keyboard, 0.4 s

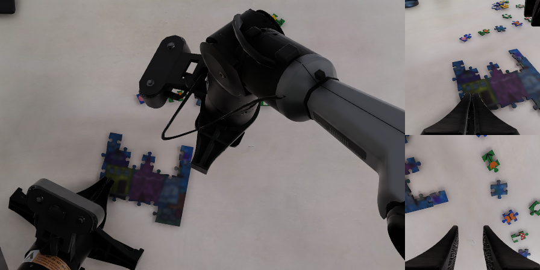R 70 783 270, 0 100 2, 43 -1 90, 26. L -75 820 195, 37 50 78, 90 1 -44, 2. Camera 831, 5 95 31, 100 -6 0

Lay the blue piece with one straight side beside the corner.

R> d39 f4 w21 e11 z5 L> x1
